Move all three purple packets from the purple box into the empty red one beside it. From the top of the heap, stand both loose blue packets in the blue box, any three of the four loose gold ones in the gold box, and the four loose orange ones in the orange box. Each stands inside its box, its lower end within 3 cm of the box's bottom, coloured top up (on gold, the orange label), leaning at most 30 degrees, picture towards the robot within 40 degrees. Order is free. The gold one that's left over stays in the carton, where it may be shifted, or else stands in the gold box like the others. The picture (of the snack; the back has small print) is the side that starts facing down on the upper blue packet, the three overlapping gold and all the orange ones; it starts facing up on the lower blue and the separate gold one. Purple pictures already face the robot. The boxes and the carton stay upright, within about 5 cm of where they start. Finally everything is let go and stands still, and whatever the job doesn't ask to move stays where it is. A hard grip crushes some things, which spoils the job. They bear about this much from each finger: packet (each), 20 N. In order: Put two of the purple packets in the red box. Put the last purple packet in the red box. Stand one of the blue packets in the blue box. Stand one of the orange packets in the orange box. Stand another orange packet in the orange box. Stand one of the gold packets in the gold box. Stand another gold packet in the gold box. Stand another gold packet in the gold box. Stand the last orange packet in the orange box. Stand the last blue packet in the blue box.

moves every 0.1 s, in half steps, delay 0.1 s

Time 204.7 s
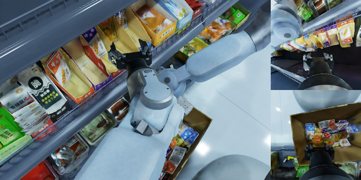C558 R530713344505600499427502432057e602594368 L491613365479527594402494480075e468572216

R500380476464532507500e577478532 L531524398517520526500
R497382470464534507500 L545536403513516525500
R494382465464534510500 L573544420509520519500
R486380471465534512500 L576548431506522517500
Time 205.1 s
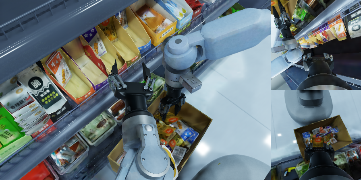C558 R531690339498596473414485452057e616589374 L496615346490511599403475493075e472571196

R479386478464534513500 L585552445503528511500
R471390484461532516500 L587556452503534508500e514516475
R467400500460532515500 L586558462502538507500e511520488
R467410513457530512500e542508495 L582560466502540504500
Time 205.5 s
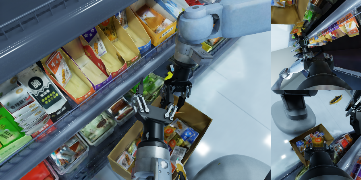C558 R527667334481584450408467481057e629585377 L515624336512506599407466513075e474572190

R470414524455530508500e531512493 L546536482500524503500
R475418534453530504500 L510520495499506501500
R480418536455528502500
R485418538453528501500
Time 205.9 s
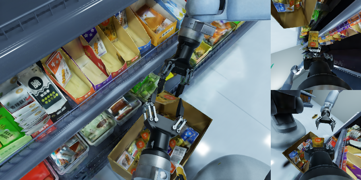C558 R522649338465563431408462512057e636586377 L523630332525506597410465526075e474574191

R493454526473516500500
R496490513494506500500
R496498499
R496496496
